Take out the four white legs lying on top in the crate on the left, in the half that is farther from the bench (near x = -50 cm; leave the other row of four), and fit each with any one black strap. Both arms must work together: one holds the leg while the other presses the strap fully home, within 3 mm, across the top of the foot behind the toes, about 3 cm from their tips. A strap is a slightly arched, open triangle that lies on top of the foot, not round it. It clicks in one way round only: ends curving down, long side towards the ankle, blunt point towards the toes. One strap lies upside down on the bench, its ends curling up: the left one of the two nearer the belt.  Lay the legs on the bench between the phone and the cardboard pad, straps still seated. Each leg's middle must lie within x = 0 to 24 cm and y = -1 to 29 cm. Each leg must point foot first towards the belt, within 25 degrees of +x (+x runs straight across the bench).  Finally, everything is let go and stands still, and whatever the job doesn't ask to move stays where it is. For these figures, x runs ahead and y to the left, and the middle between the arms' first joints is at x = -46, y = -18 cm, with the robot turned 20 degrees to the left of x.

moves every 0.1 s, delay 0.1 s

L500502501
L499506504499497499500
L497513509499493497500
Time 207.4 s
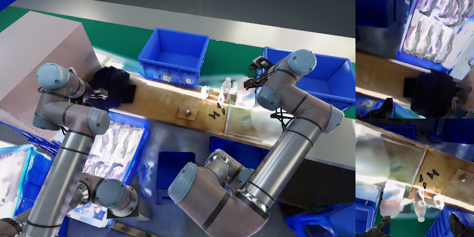C558 R585665394497588547400500495087 L401667384495589546400498493088

L495522515498488495500
L492533521497483493500
L489544526496478491500
L485555530496473489500
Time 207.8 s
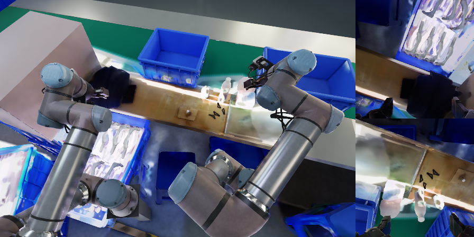C558 R585665394497588547400500495087 L400672387494590544401501485088

L481567532495469487500
L476577532494464486500
L472588529494460485500
L467597525493456484500
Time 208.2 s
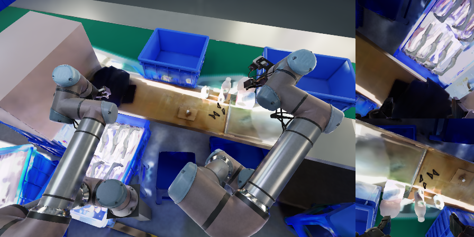C558 R585665394497588547400500495087 L396687395493592538408509461088

L462606519493452483500
L459613511493449483500
L456619501493446483500
L454623491492444483500
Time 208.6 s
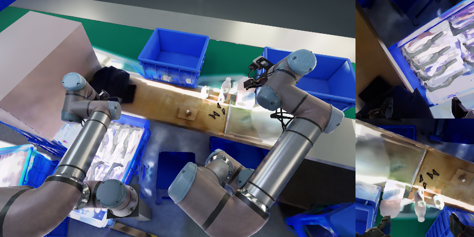C558 R585665394497588547400500495087 L389708400492595531428516433088

L464595489494457487500
L465596480494456487500
L465598471493454487500
L464606460492449486500
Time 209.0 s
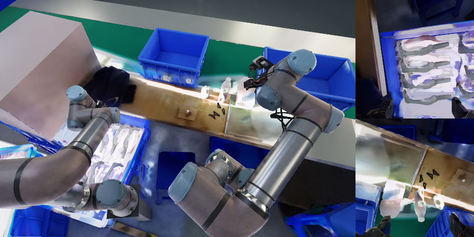C558 R585665394497588547400500495087 L378737399494598521468518407088

L465612449492444486500
L474587457493456489500
L477585449493455490500
L481583442493454490500
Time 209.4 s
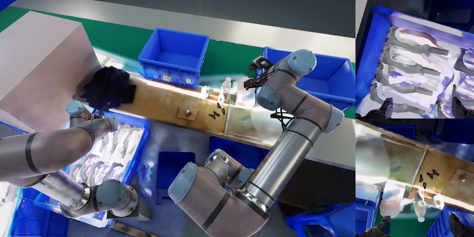C558 R585665394497588547400500495087 L370762389498599512511512401088

L484586433492450489500
L488586425491447489500
L493582420490446489500
L498575419490448490500
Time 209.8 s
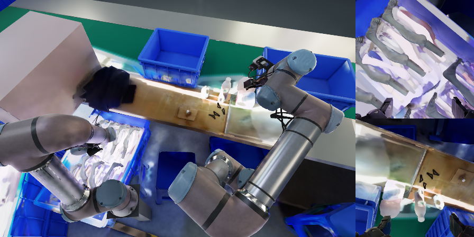C558 R585665394497588547400500495087 L365782374502600505549503413088

L503567420490450491500
L507558424491453492500
L510550430491457493500
L512541436492461493500
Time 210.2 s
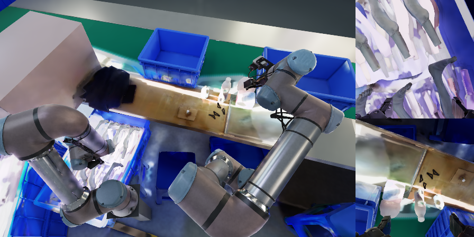C558 R585665394497588547400500495087 L364799355509600499580492441088

L513534444493466494500
L512526453494472495500
L511520463495478496500
L508513474496484497500
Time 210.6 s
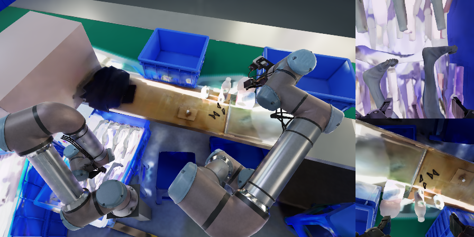C558 R585665394497588547400500495087 L366808341515599496593485468088

L506508483498490498500
L503505491499494499500
L502503495499497500500
L501501498
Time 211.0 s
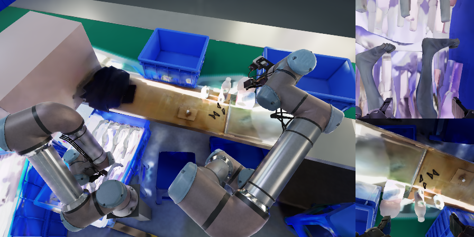C558 R585665394497588547400500495087 L368810336517599496596483477088

hold
hold
hold
hold
